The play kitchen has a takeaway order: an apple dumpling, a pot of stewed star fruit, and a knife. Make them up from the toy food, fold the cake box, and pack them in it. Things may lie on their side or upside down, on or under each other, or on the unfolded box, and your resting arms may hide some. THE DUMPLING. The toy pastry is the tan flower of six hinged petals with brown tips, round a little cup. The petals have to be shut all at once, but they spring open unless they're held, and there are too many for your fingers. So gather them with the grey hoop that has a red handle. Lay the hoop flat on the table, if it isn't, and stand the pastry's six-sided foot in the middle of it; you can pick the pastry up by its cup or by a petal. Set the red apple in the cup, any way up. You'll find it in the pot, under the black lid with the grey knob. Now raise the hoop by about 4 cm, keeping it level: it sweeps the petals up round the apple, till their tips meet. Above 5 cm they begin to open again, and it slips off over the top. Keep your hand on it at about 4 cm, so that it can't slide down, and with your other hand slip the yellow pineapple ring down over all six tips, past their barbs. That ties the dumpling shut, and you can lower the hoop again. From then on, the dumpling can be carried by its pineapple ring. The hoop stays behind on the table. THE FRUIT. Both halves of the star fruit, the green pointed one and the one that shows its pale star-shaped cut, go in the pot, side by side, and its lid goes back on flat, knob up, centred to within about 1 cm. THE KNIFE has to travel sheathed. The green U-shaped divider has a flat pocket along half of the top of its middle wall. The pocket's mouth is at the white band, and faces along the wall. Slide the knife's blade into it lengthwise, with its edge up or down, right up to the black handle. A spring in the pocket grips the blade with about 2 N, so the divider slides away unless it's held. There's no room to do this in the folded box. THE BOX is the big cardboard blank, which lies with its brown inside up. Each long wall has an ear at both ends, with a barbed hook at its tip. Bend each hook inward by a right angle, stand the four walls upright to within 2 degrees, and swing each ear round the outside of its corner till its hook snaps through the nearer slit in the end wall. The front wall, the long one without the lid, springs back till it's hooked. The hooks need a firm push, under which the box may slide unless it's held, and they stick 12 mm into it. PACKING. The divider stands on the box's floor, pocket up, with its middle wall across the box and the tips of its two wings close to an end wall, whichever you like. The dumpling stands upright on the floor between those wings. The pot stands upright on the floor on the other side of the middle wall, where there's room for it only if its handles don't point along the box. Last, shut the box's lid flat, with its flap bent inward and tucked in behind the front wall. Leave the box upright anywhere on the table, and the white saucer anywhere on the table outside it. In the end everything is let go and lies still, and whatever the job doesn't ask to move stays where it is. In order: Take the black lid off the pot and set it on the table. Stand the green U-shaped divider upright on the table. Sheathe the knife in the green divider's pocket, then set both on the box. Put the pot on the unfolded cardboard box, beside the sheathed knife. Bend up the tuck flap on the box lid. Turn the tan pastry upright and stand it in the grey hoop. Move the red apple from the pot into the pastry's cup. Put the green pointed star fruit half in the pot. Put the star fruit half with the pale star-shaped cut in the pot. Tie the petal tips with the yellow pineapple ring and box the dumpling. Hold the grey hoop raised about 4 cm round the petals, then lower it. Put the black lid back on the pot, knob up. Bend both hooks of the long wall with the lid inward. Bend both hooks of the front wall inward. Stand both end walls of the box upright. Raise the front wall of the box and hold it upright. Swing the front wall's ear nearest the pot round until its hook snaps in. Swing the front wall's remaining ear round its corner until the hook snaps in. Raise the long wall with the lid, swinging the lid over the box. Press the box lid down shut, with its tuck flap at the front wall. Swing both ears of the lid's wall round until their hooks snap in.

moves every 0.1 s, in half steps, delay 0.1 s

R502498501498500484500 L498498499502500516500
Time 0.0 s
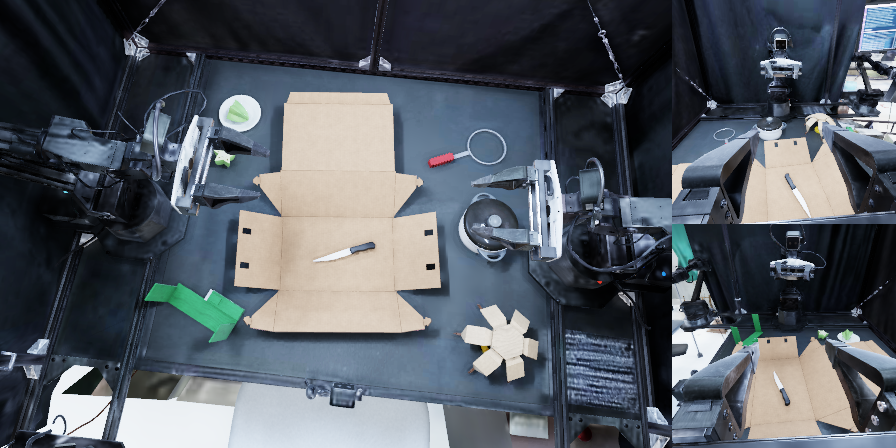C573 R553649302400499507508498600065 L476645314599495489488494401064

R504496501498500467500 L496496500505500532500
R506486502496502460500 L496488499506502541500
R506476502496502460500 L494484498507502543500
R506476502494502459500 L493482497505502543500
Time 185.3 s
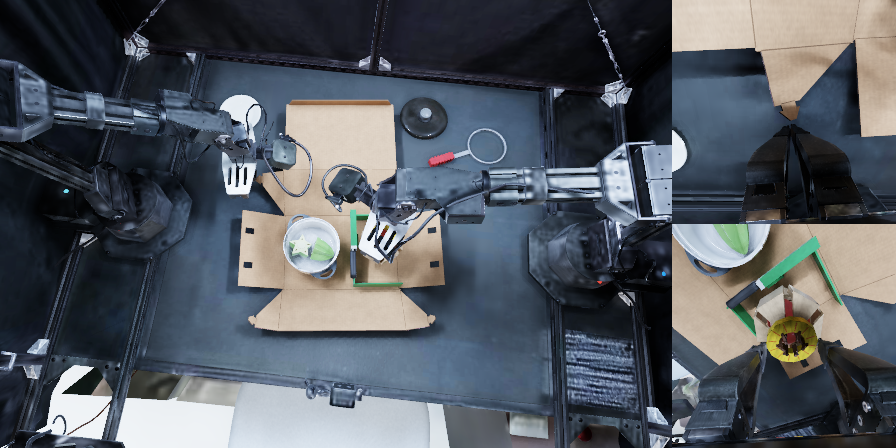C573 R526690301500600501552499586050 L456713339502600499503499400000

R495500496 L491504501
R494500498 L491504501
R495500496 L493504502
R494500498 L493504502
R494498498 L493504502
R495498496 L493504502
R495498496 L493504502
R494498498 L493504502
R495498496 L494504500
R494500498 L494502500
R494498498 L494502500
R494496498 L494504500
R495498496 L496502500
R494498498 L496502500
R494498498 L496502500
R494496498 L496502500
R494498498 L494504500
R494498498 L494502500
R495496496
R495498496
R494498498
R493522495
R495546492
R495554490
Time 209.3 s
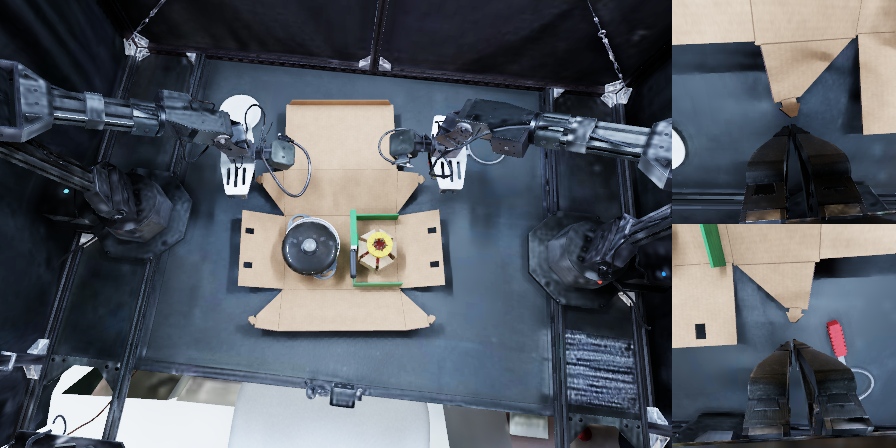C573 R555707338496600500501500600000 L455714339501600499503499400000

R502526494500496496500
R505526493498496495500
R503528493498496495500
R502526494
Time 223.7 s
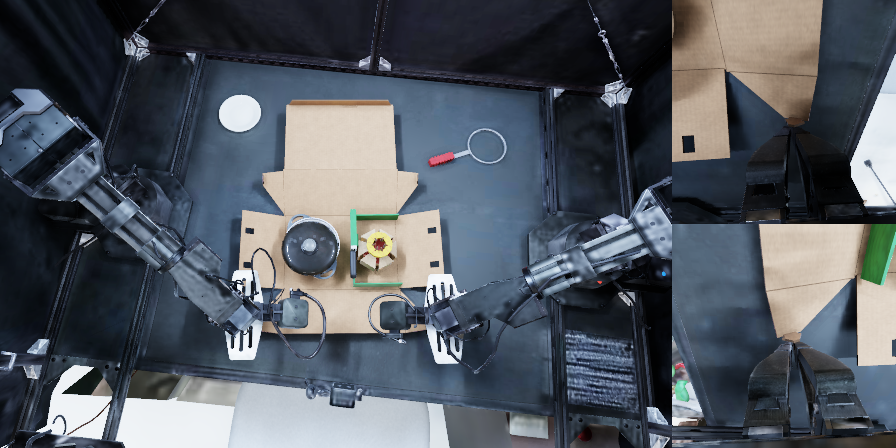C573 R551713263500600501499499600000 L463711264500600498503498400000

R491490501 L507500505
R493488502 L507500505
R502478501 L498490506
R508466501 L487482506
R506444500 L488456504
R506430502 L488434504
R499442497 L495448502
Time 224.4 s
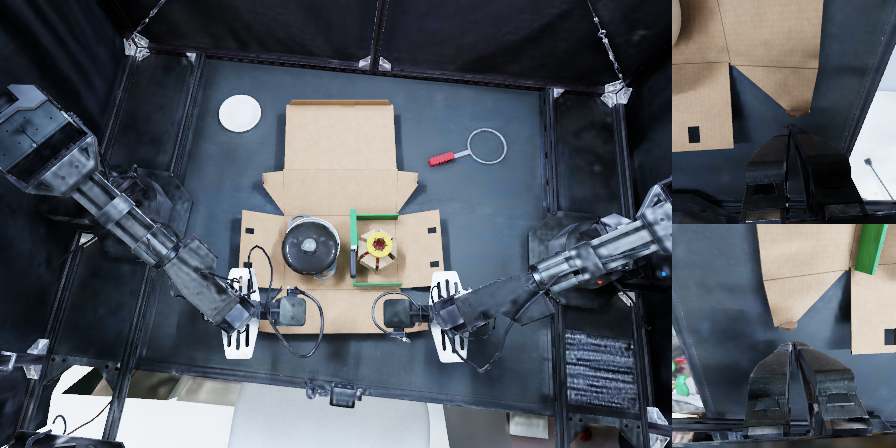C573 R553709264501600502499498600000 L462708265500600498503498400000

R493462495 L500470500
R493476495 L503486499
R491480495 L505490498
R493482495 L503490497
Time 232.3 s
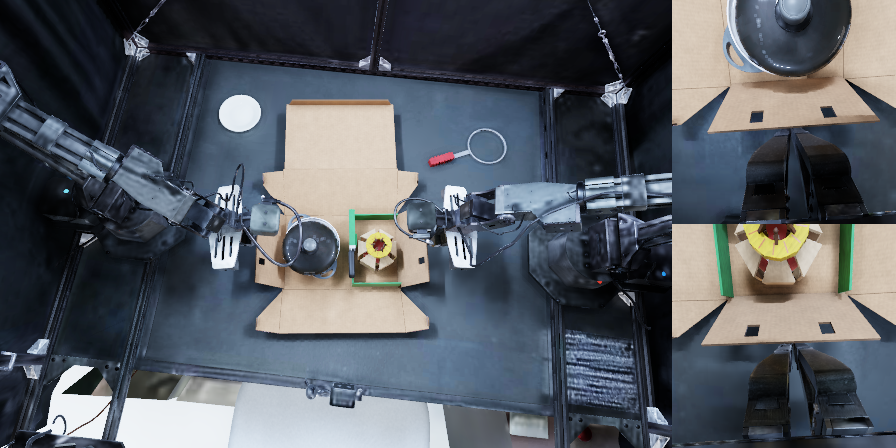C573 R548706302467594499499500600000 L465704302534594500501499400000

R438482493 L561484498
R438488493 L558494501
R443490493 L556494500
R446486494 L552492499
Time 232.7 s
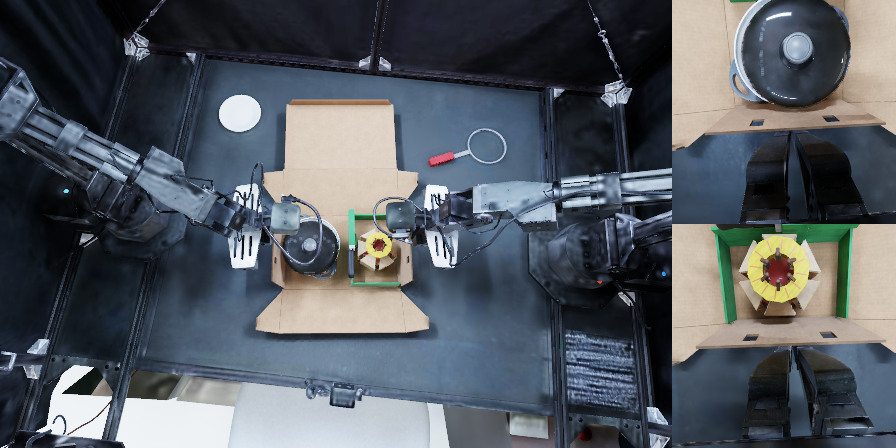C573 R539706302468595499499500600000 L474704303534594501502500400000

R459484495500500506500 L537490497
R472482494500500506500 L527486497498500495500
R481482495500500506500 L520486497496500494500
R481482493500500506500 L519484496496500494500
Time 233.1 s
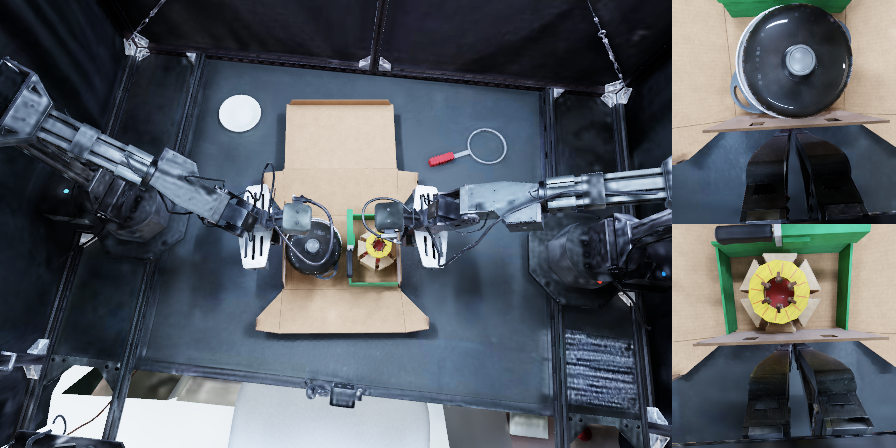C573 R536706302468595499499500600000 L476704303533594500502500400000

R481482493500500506500 L519486496497498492500
R483482493500500506500 L519486496498498493500
R504458495500500506500 L497462497498500493500
R524434494500500506500 L475438497498500493500
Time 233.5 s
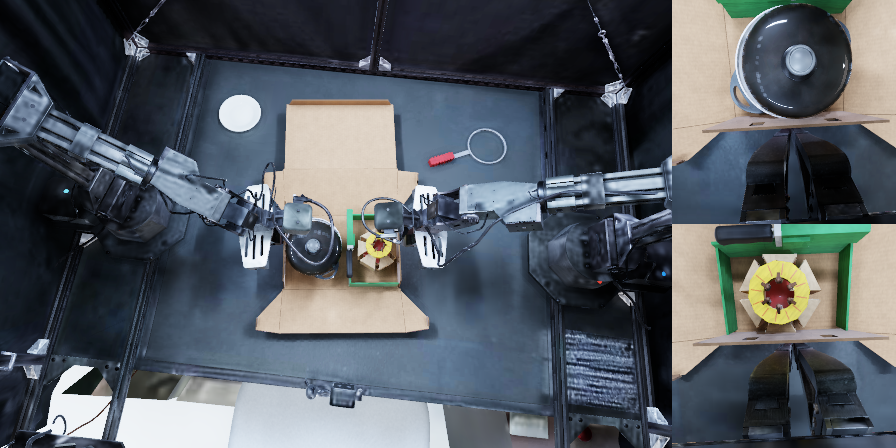C573 R536706302468595499499500600000 L476704303533594500502499400000

R523408496502500507500 L474414494498500495500
R520402497 L482404491
R504428467509502504540 L490432481498498495500
R496454438518502505540 L496460473498494495500
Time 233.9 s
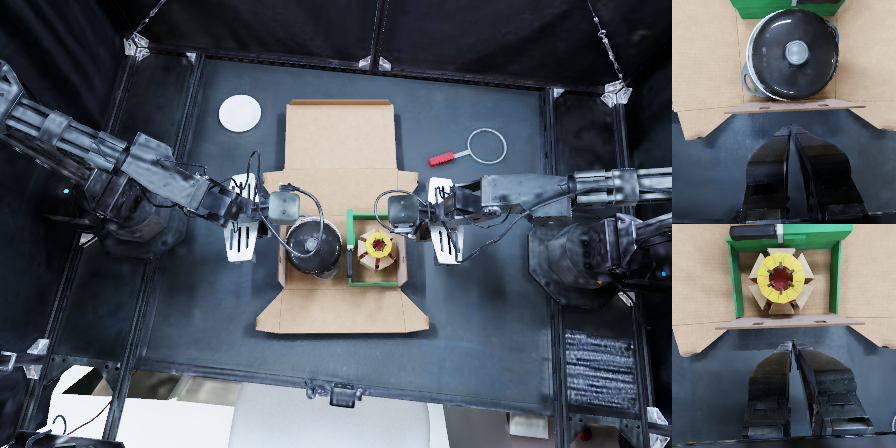C573 R541695302468595500499499600005 L472692303534594501504499400000

R491476413523496502529 L497480464498492495500
R488482410525494503510 L499482463498492495500
R488486416527496502500 L499486463499492497500
R488488416527498502500 L499488463499492497500
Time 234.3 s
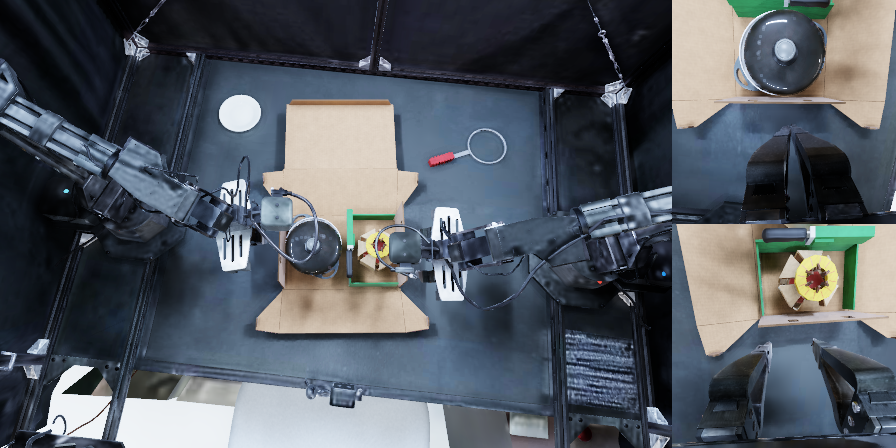C573 R540693287469594515500485599039 L470690298534594502510498401000

R488486416528498500500 L499488465499492497500
R488486414525498501500 L499488463499494497500
R489486417525500501500 L499488465501494498500
R487490418525500501500 L497490464501492498500
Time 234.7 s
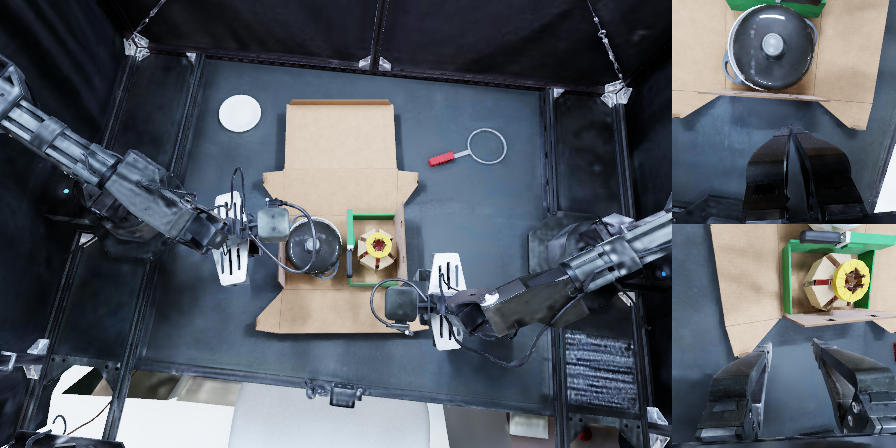C573 R540694274472592528499471596039 L469690294534594503515498401000

R485494417525500501500 L497490463500492496500
R484498419523500502500 L499490465500492496500
R476516446518500505500 L497488458499492497500
R465530469510500506500 L495488453499488497500
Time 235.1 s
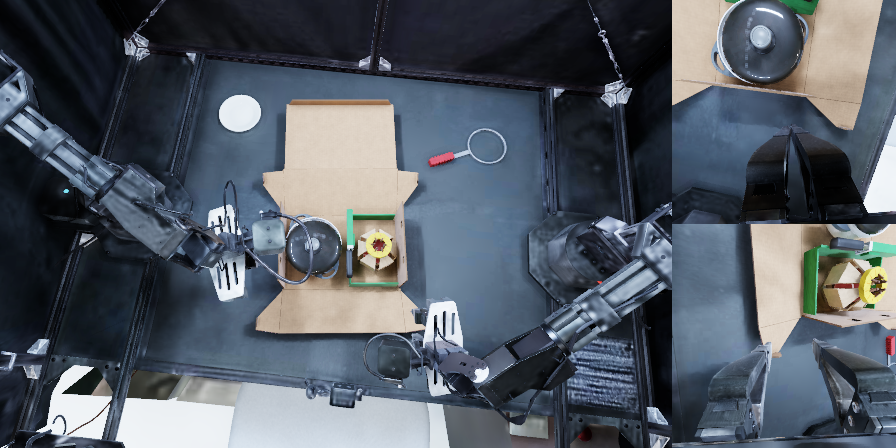C573 R538698260474587542497455589039 L468690287533594506522499402000

R462540494504502506500 L493490452499490497500
R463532501500502506500 L495488457499492497500
R467524507498502506500 L498488467499492497500
R473506504499502508500 L500488477
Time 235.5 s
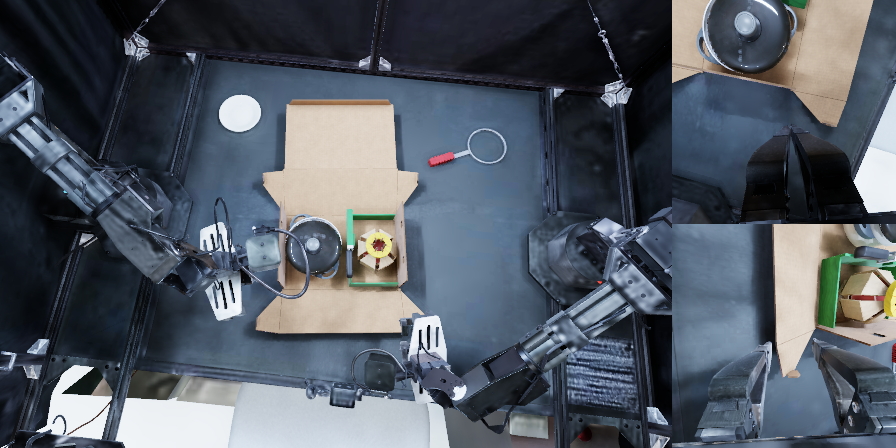C573 R534706259474586544496453588039 L466689281533594508528499404000

R476500501499502508500 L499490480501496498500
R478500500499502508500 L499490480
R478500500497502507500 L500490478499498497500
R480498501497502507500 L502488479
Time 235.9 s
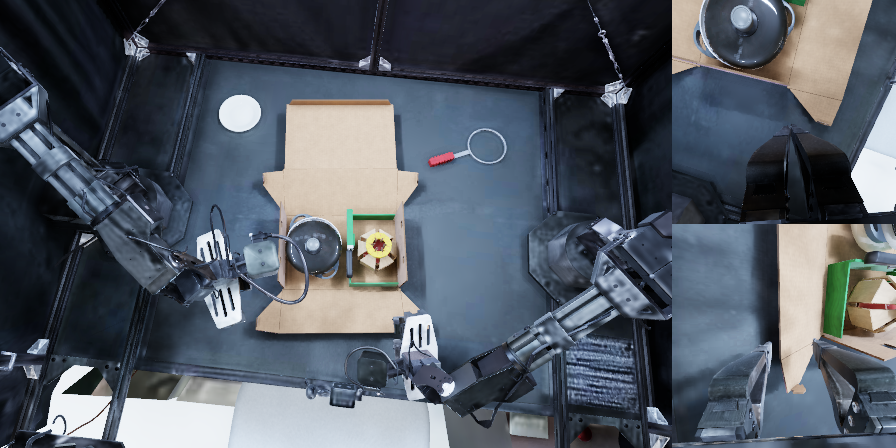C573 R532711260474586544496453588039 L466689279532594510531499405000

R480494503497504507500 L501488481497498497500
R482496502500502506500 L500488483499496497500
R482496502500502506500 L498488482
R481492499497502507500 L499490485
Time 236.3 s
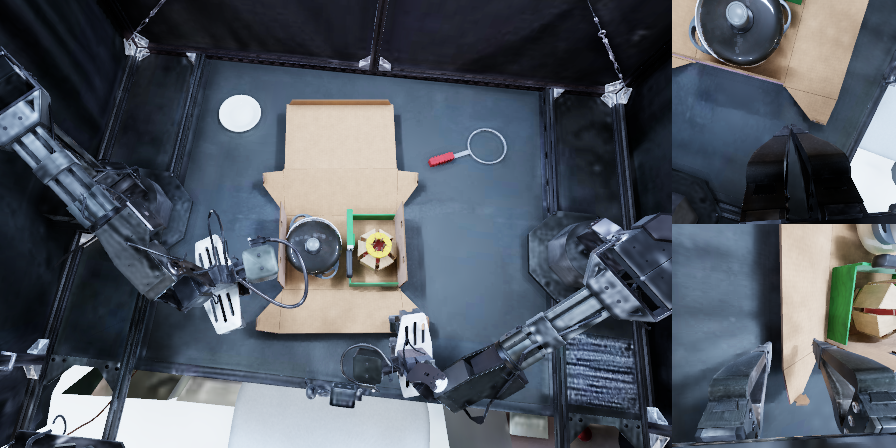C573 R530714261475586545496453588039 L465689277532594510533499406000

R484486498497502507500 L501488486
R484482496497502507500 L502490490
R488480498499502508500 L503490493
R490480494499502508500 L502490494
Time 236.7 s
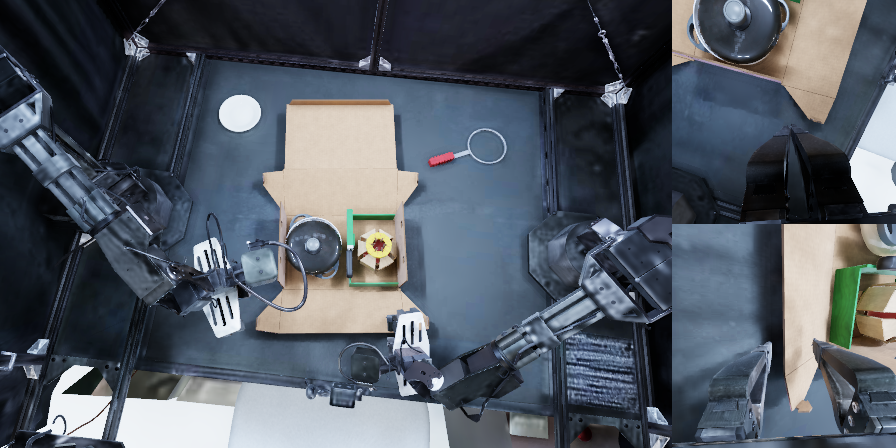C573 R530715261475586544496453588039 L465689276532594510533499406000

R489480496497502507500 L501490492
R489480496498502506500 L502490494
R489478496498502506500 L503490493
R488478498500502506500 L503490493
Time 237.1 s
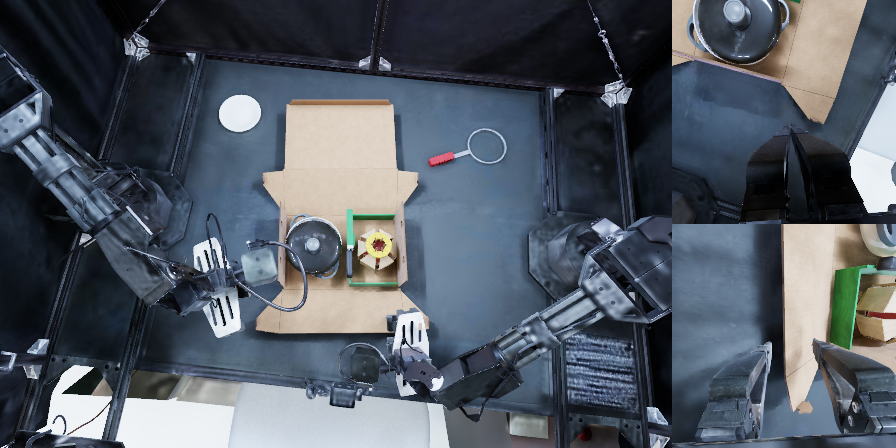C573 R529715261474586544497454589039 L465689276532594510533499406000

R491478496500500506500 L503488493
R491478496499500508500 L501490492
R490478498499502508500 L502490494
R492478499498502506500 L504490491
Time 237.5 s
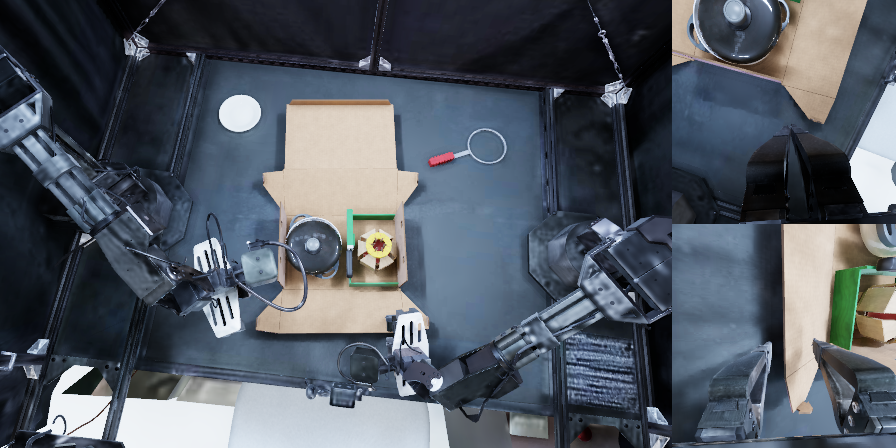C573 R529715261474586544497453588039 L465689276532594511533499406000

R492480499498502506500 L503488493
R492478499498502506500 L503490493
R493478497500500506500 L502488494
R493478497500500506500 L503490493
R493478497500500506500 L501490492
R492478499498502506500 L503490493
R493478497498502506500 L503490493
R491478496498500506500 L503490493
R491478496498500506500 L500490494
R491478496498500506500 L501490492
R493480495498500506500 L503488493
R493480497 L502488494
R491478496498500506500 L503488493
R488488504498502506500 L502488494
R486498508 L503490493
R484506509 L503490493
R484514513 L503490493
R491512518501502503481 L502488494
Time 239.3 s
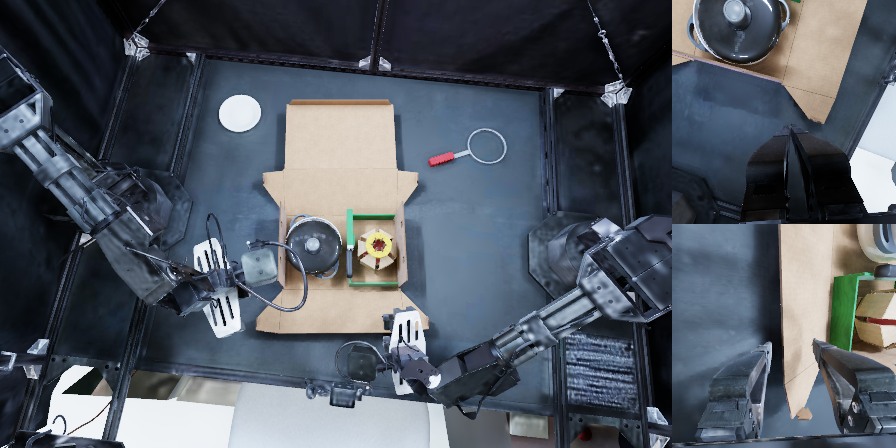C573 R527716262472586543497454589039 L465689276532594511533500406000

R496508520502502501481 L502488494
R500494517493502502486 L503490493
R502484516485502501495 L501490492
R499472519480502501495 L502488494
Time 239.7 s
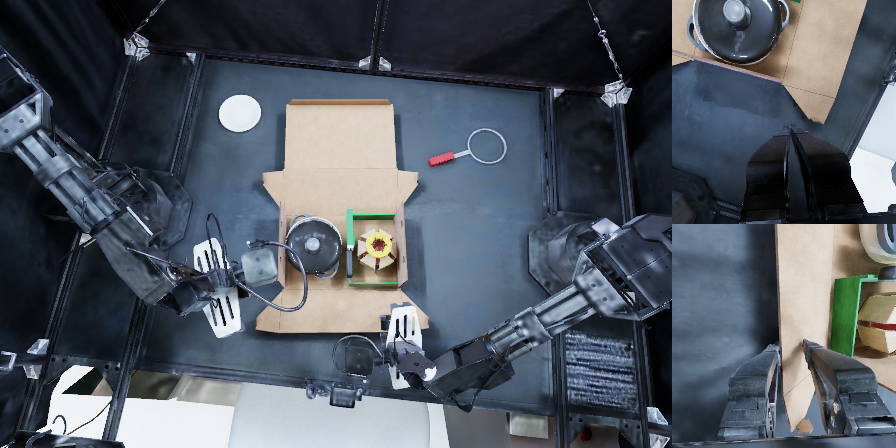C573 R527717264473587542498456590020 L465689276532594511533500406000

R496466520478502502500 L502490494
R496464522475502503494 L503490493
R499468525478504502505 L502488494
R498470527478504502490 L502488494
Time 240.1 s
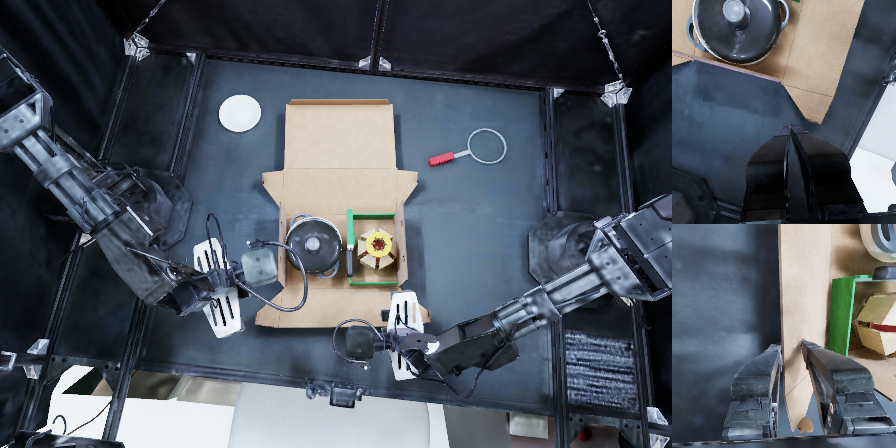C573 R527714265473592530497468595016 L465689276532594511533500406000

R497472529478504502494 L502490494
R497474531476502501495 L501490492
R497478531476502501500 L503490493
R498480533478504502495 L502488494
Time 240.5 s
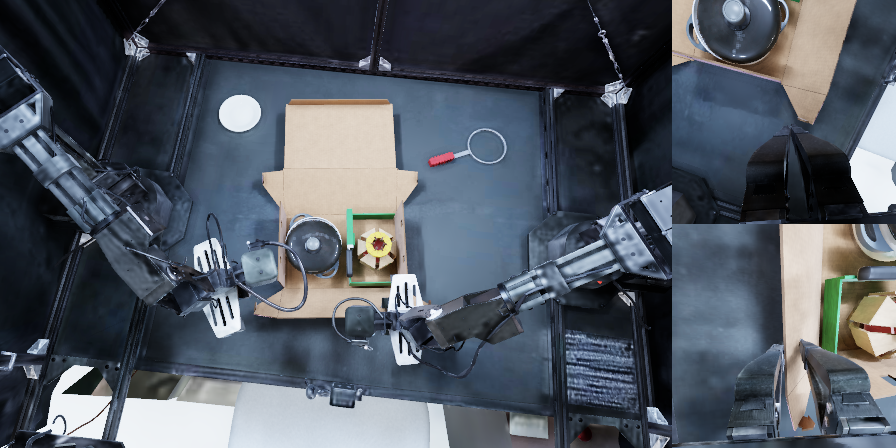C573 R527710268474595517497482598013 L465689276532594511533500406000

R498484533478504502490 L503490493
R499486536478504500490 L502488494
R498490538477502500500 L503490493
R499494536477502500500 L503488493
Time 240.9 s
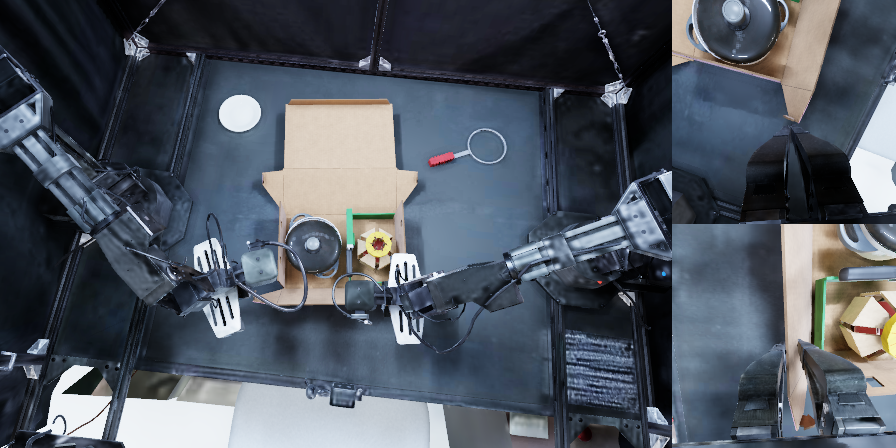C573 R526707273474596504498495600009 L465689276532594511533500406000

R499500536478502500500 L503490493
R499502530478502500493 L505512491497498497500
R499506525481502499494 L506530490
R501508520485502501494 L507540494
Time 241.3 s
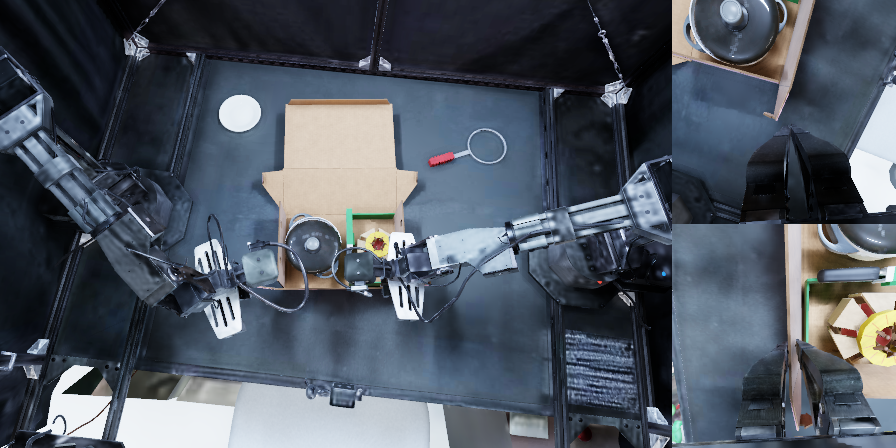C573 R526705279473596492498508600005 L466691275532594510534498406000

R503510508490502498500 L501528496
R505510498494502498500 L501522498
R506510496 L502522501
R504510495 L503522499
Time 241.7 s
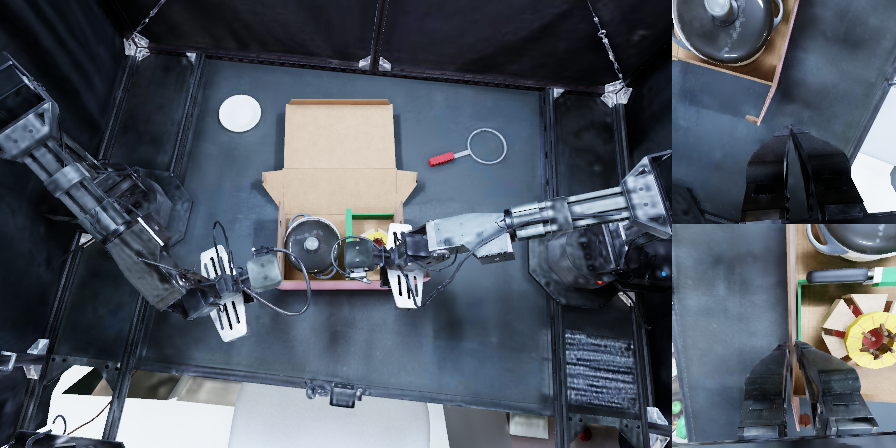C573 R525705281473595488498512599004 L466696274532594509534498406000

R503508497 L503518499
R503510497 L503516499501498498500
R503510497 L502514501
R503510497 L502514501
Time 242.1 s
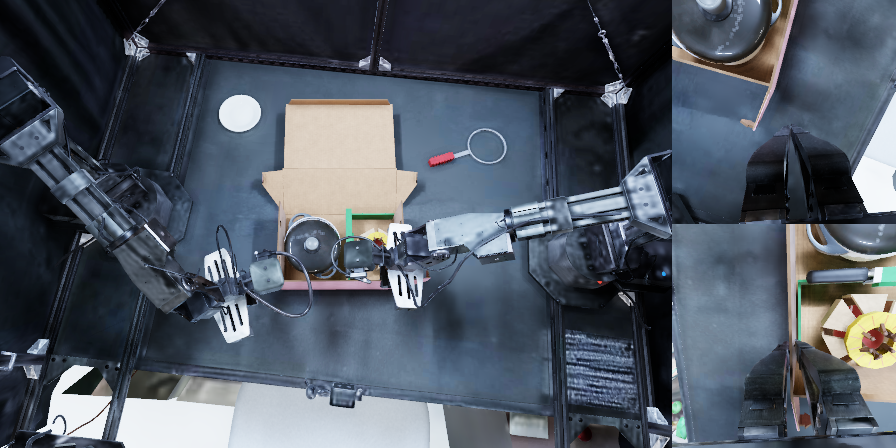C573 R525705281473595488498512599004 L467700274533594510534498406000

R505510498 L500514500
R505510498 L500510500
R505512498
R505510498
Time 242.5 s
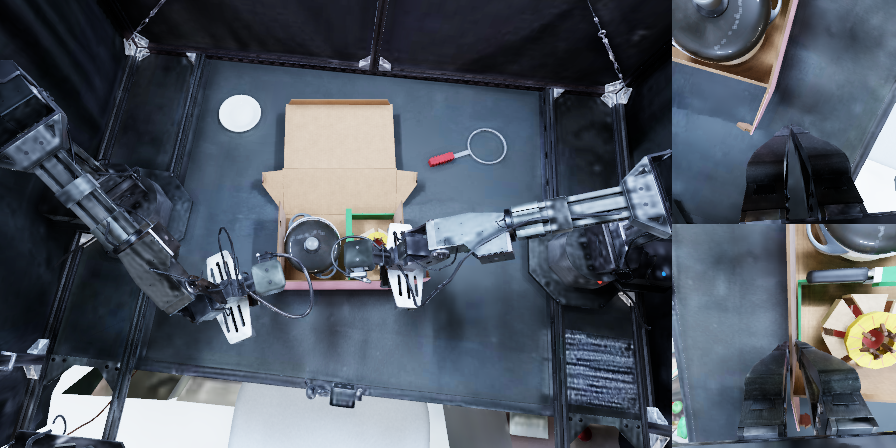C573 R525705281473595487498513599004 L467702274533594510534498406000

R504508495
R506510496
R503508497
R506510496
R505510498 L498496499
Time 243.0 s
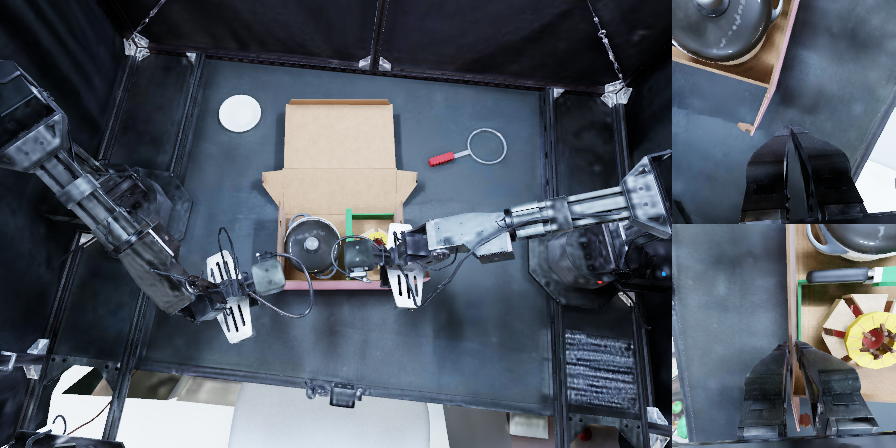C573 R525705281473595487498513599004 L467702274533594510535498406000

R505510498
R506510496
R504508495
R505510498
R503508497
R503508497
R506510496
R503508497
R505510498
R506510496
R503508497
R505510498
R506510496 L496506522500506500500
R503508497 L491512546500512500500
R505510498 L494510549500516500500
R505510498 L502506544500518500500
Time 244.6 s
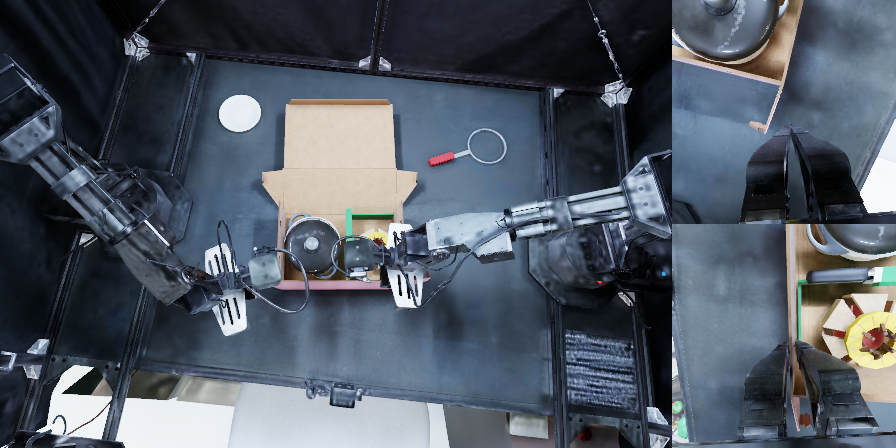C573 R525705281473595487498513599004 L465703279534594508528498404000

R503508497 L505504536500520500500
R503508497 L507502537500520500500
R505510498 L513502537500518500500
R506510496 L519502535497518501500
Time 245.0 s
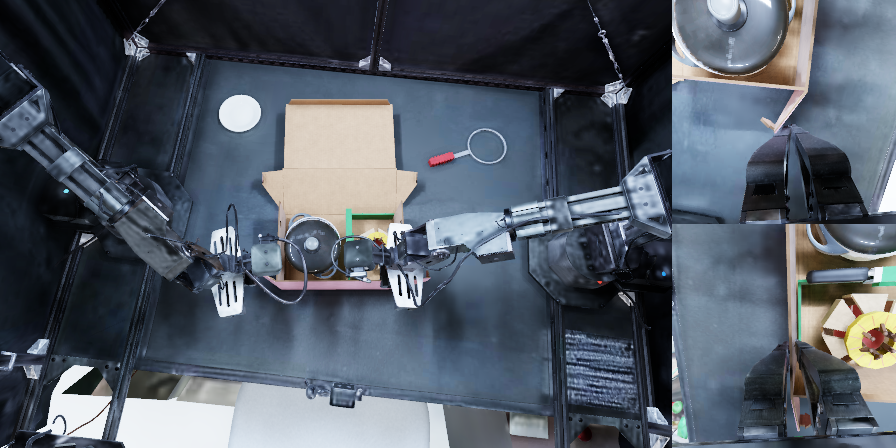C573 R525705281473595487498513599004 L466703284535594504515499401000

R503508497 L524502531497518501500
R503508497 L530502529498516499500
R505510498 L531502520498512499500
R503508497 L530500516498506499500
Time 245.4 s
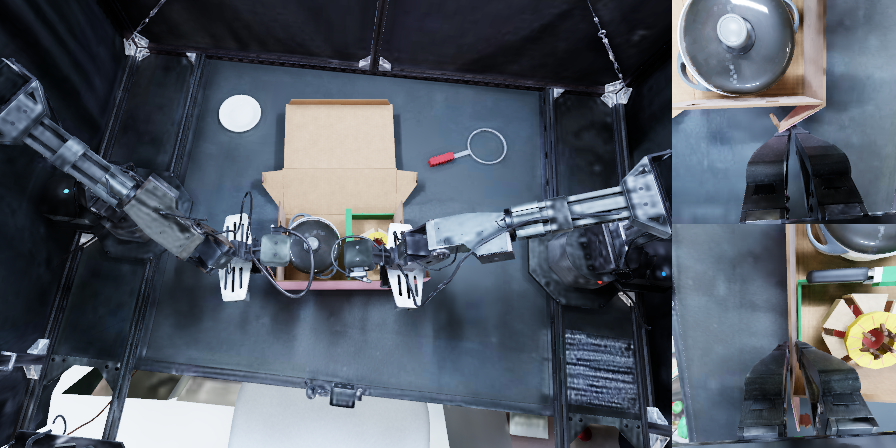C573 R525705281473595487498513599004 L470703289535594500503499400000

R503508497 L523502513
R503510499 L525500508
R499508497 L528498505
R500508496 L525498503
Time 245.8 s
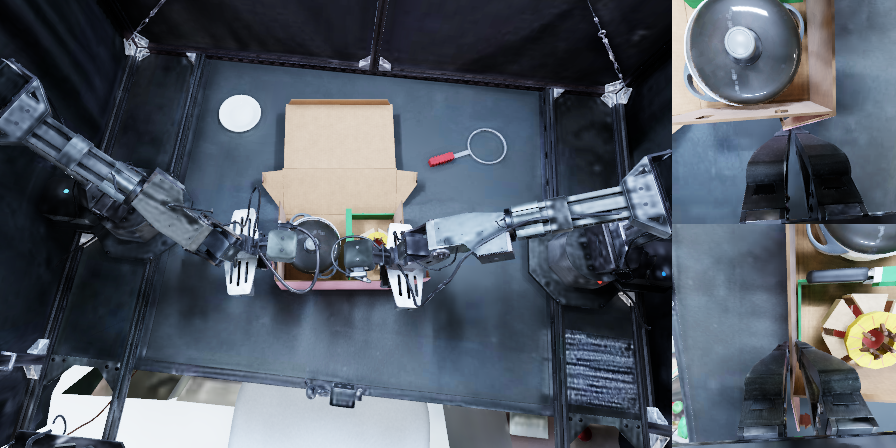C573 R525705281473595487499513599004 L472704291535594499501499400000

R497510497 L526498504
R494508498 L529498503
R493508497 L532496502
R491508496 L530496501
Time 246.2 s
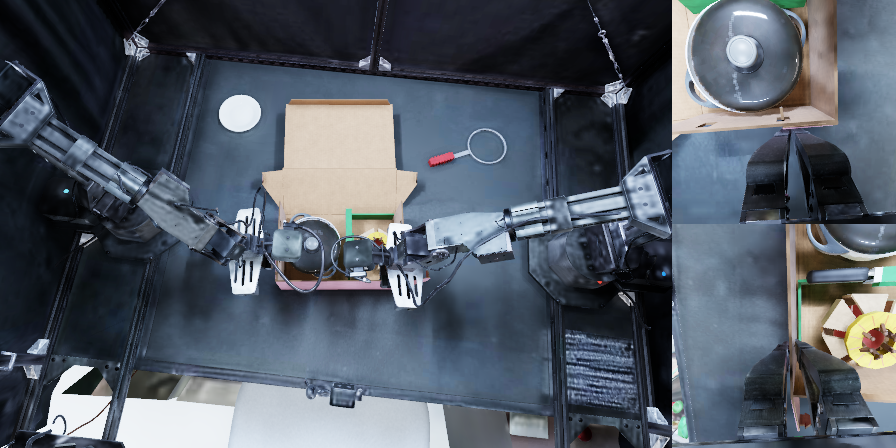C573 R525705281473595487499513599004 L473704291534594499500499400000

R491508496 L528494500
R491506496 L525494501
R490508498 L527492502
R490508498 L527492502
